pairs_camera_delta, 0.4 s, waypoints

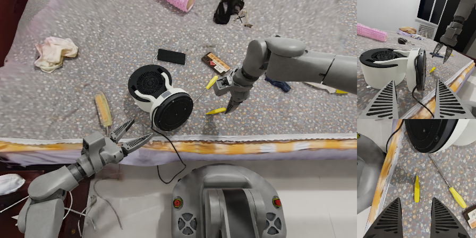R 201 -69 787, -9 33 94, -27 -92 29, 78. L -146 38 696, 66 -49 57, 75 49 -45, 99. Camera 822, -2 -35 -94

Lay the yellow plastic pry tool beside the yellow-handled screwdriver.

R: position x=-1 y=-1 z=-2 rotation rx=-0.1 ry=-0.3 rz=-0.3 grip=+2 | L: position x=+0 y=+0 z=+0 grip=+1
